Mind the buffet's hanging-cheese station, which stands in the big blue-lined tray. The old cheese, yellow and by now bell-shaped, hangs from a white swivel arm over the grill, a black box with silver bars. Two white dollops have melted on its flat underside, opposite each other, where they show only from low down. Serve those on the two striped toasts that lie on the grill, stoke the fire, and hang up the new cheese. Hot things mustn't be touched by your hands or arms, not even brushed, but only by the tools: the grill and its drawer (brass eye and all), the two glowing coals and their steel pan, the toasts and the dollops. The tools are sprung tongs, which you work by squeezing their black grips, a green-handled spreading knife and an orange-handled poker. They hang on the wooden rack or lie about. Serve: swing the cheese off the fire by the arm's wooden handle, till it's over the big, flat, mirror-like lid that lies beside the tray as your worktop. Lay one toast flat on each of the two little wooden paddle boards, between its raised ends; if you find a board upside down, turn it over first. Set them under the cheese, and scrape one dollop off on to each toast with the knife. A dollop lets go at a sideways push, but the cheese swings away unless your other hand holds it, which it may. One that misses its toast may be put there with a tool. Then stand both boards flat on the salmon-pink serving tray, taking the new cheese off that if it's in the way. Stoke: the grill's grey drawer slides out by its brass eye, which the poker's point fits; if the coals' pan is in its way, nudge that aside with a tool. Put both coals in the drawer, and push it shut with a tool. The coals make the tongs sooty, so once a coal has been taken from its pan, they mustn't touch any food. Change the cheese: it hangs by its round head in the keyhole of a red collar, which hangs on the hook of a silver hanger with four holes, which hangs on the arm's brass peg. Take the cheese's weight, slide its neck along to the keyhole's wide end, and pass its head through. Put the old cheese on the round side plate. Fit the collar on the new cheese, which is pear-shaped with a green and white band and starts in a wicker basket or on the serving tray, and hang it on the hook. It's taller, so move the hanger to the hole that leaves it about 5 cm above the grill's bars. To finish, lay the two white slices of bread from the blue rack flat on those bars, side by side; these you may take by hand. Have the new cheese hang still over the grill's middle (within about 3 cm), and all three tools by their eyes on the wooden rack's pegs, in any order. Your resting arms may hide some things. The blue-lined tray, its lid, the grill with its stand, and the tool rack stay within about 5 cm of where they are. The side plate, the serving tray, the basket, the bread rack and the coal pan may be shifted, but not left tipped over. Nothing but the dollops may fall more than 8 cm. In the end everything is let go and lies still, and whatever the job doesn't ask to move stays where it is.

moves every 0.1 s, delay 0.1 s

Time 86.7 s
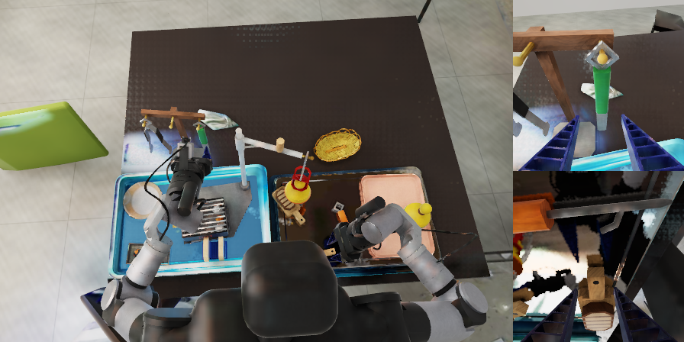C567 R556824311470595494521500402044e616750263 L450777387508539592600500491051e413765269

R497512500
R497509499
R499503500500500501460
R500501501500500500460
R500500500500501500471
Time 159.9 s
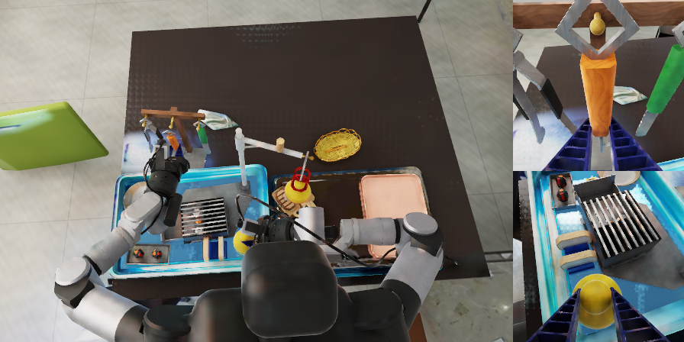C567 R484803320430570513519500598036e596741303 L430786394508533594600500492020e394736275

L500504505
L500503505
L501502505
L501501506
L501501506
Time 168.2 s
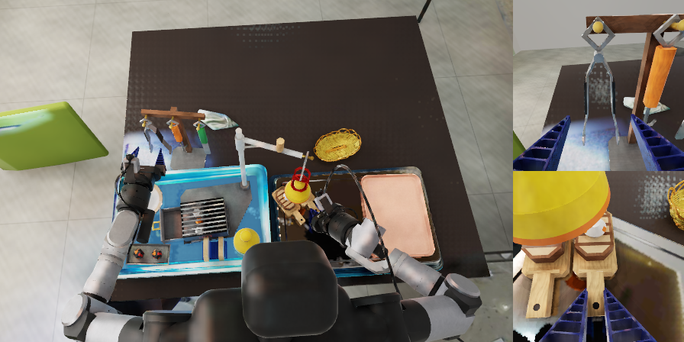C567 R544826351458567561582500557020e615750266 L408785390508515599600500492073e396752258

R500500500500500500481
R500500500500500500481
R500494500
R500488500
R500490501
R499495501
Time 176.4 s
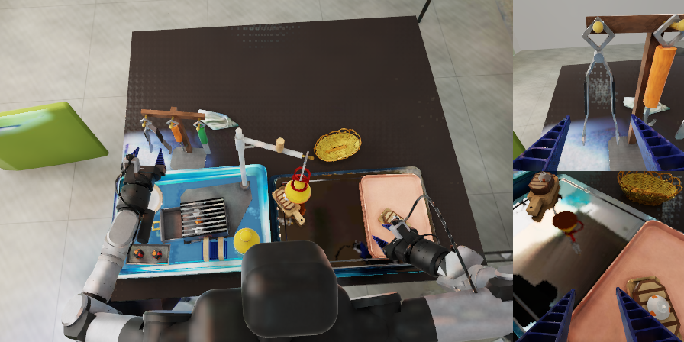C567 R590812327449564558574498567050e628702264 L408785390508515599600500492073e396752258

R463502504500502502496
R464501506501503502500
R463502504500502502500
R463501504500502502500
R463501505501502502500
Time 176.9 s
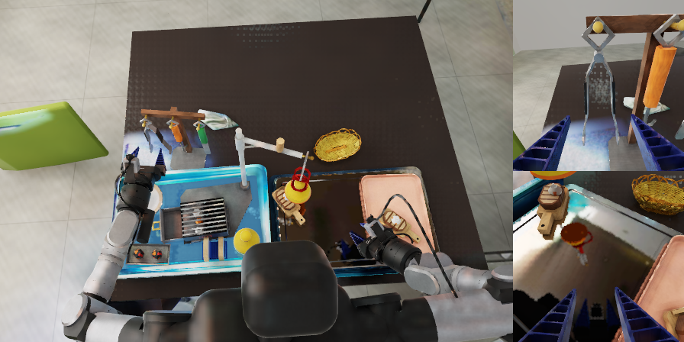C567 R573814330451563561577498564047e628708265 L408785390508515599600500492073e396752258

R462501505501502503500
R464500506501503502500
R465501506501503502500
R463501505
R465501505501502501500
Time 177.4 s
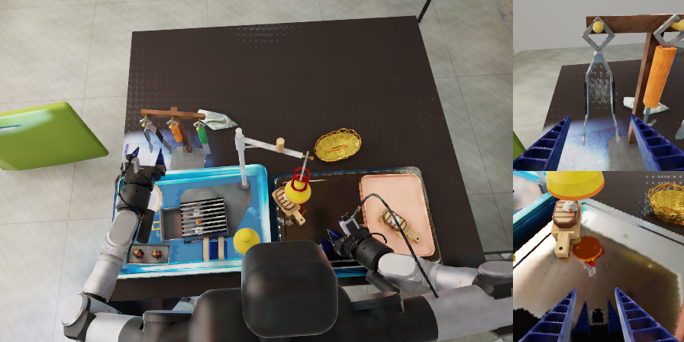C567 R555815332452561563580499560047e627718269 L408785390508515599600500492073e396752258

R479499504
R481499503
R482501504500502500500
R478500503
R486500502
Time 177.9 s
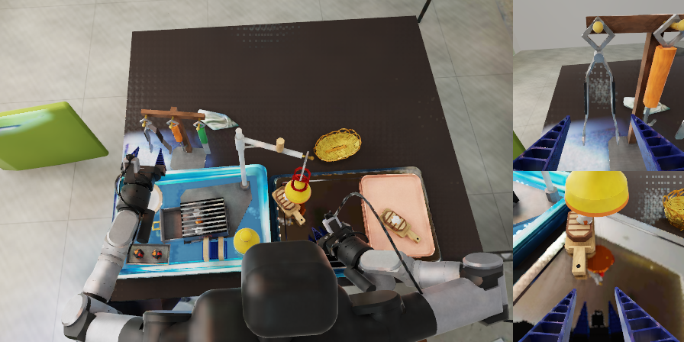C567 R544816333454561565581500558047e624726274 L408785390508515599600500492073e396752258

R489499503501501501500e497511500
R490500502e497512499
R490500502
R492500502
R493499503
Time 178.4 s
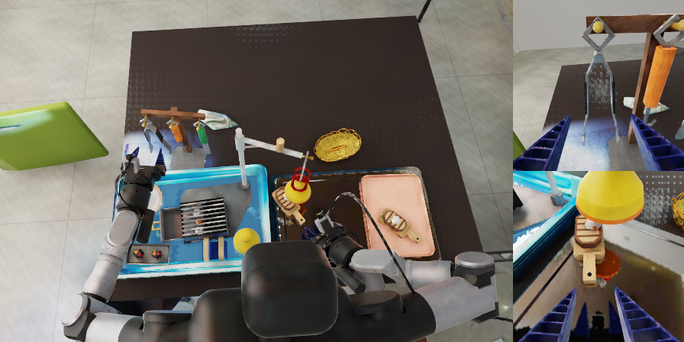C567 R539816334454560566582500557047e622731276 L408785390508515599600500492073e396752258

R493500502
R493500502501501500500
R494500501
R497500500
hold
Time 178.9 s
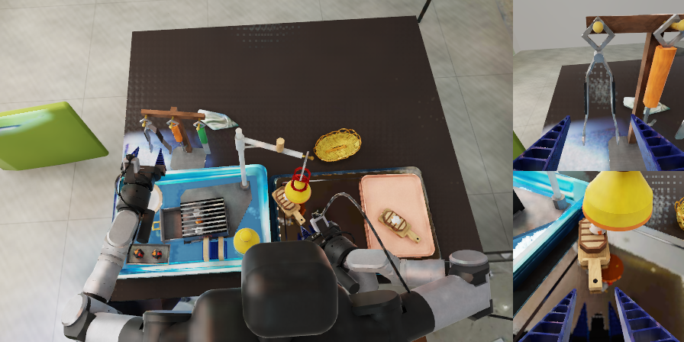C567 R537816335455559566582500557047e620734277 L408785390508515599600500492073e396752258

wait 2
R495508507
R491516513500498501500
R494511510
R497509510
R493511511
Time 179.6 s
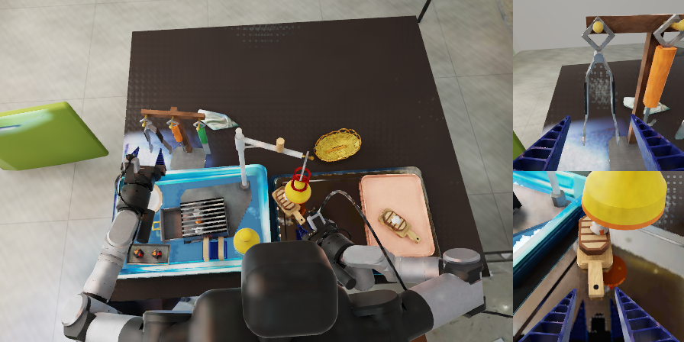C567 R534821338453559566581500558047e618738279 L408785390508515599600500492073e396752258

R494509509
R496507507
R496507506
R496507506
R497504504
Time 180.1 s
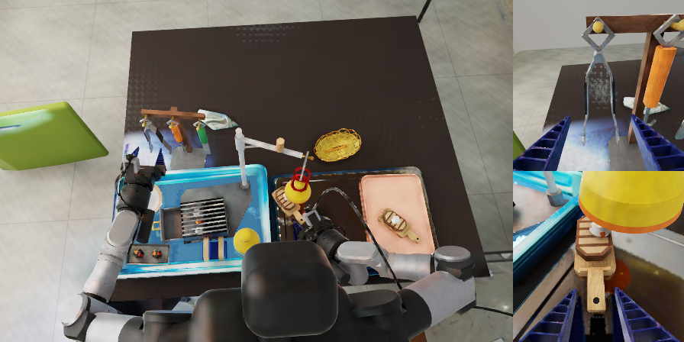C567 R531825342453559566582500558047e615741281 L408785390508515599600500492073e396752258

R499501502500500500460
R500500501500500500460
R500501500500500500468
R500500500500500500482
R500500500500499500481
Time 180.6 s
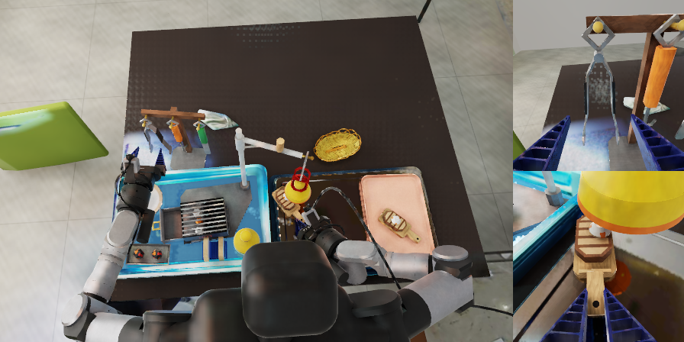C567 R531826342453559566581500558020e615742282 L408785390508515599600500492073e396752258

R500500500500500500481
R500494501
R500488501
R500490502
R500496501
